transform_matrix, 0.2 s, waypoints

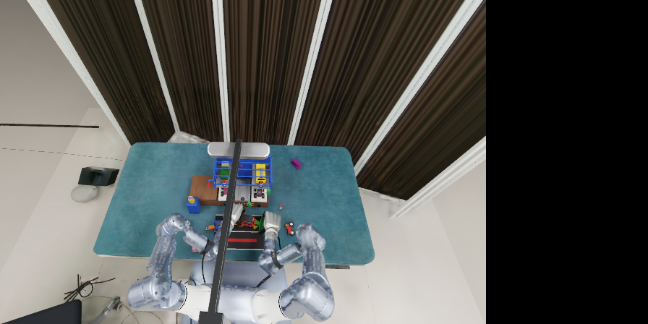R 381 -112 21, 12 61 -78, 98 -18 2, 79, tips -27 81 124, -38 147 135, -34 77 77, -48 82 64, -65 80 58. L 397 -11 37, -5 -47 -88, 99 -14 2, 41, tips -5 95 121, 12 127 148, 13 82 72, 32 78 72, 49 80 66. Camera -93 -35 1273, 56 3 -82, 5 -100 0
right matrix: 0.128 0.984 0.124 0.381 0.770 -0.178 0.613 -0.112 0.625 0.017 -0.781 0.021; gripper: 0.079; thumb: -0.027 0.081 0.124; index: -0.038 0.147 0.135; middle: -0.034 0.077 0.077; ring: -0.048 0.082 0.064; little: -0.065 0.080 0.058
left matrix: 0.135 0.990 -0.046 0.397 0.869 -0.141 -0.474 -0.011 -0.476 0.024 -0.879 0.037; gripper: 0.041; thumb: -0.005 0.095 0.121; index: 0.012 0.127 0.148; middle: 0.013 0.082 0.072; ring: 0.032 0.078 0.072; little: 0.049 0.080 0.066

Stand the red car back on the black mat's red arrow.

right matrix: 0.120 0.987 0.105 0.375 0.761 -0.160 0.628 -0.109 0.637 0.005 -0.771 0.020; gripper: 0.063
left matrix: 0.154 0.986 -0.067 0.391 0.860 -0.167 -0.482 -0.014 -0.487 0.017 -0.874 0.037; gripper: 0.027
